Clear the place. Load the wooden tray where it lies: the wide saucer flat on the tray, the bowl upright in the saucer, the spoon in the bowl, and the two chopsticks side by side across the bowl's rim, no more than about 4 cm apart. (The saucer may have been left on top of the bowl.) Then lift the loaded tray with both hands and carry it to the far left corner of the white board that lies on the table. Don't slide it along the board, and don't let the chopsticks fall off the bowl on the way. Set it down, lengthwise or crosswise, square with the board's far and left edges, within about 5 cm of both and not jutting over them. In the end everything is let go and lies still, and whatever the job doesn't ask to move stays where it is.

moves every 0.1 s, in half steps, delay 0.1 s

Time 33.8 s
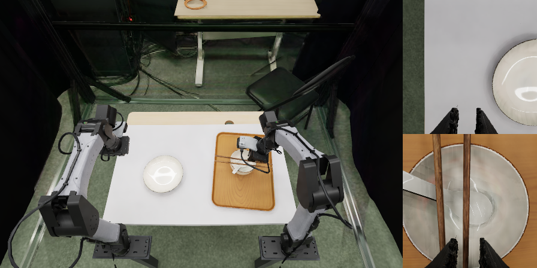C555 R543720370467594508518498598020 L416698365499597526600501501017

R493486536482510483500
R493522526474510483500
R498532511474508485500
R500528510479508486500
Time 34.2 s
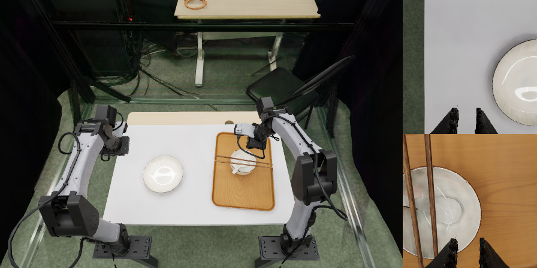C555 R542713378472596509523497597020 L416698365499597526600501501017

R498524511483506487500
R497528513485504489500
R496532511483504489500
R498532511486504491500
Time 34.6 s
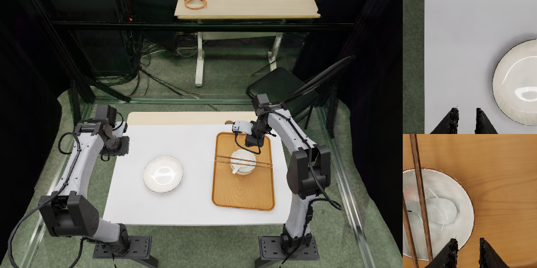C555 R541714381476597506526500597020 L416698365499597526600501501017

R497530513486504491500
R496528511486504491500
R496526509488502492500
R498526502488500492500
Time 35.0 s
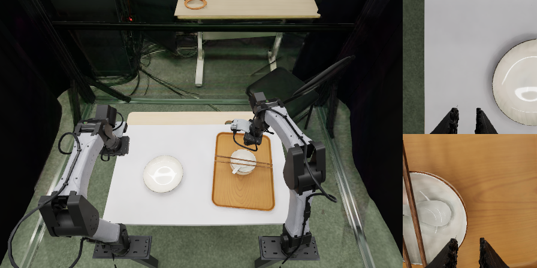C555 R541715383479598505528501596020 L416698365499597526600501501017

R501526496489500494500
R500524498489500494500
R500524498489500496500
R500524498489498496500
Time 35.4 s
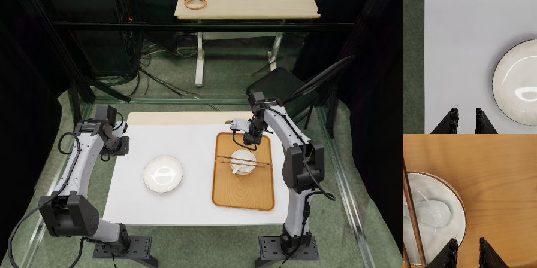C555 R541716383480598504528502596020 L416698365499597526600501501017

R499522496491498498500
R499512496495498497500
hold
hold
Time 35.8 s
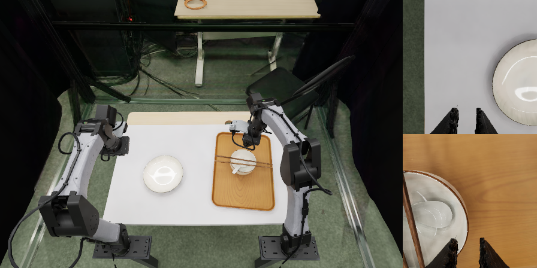C555 R540719383482598500528506596020 L416698365499597526600501501017

hold
hold
hold
R503522497500500500508
R505540495500500500508
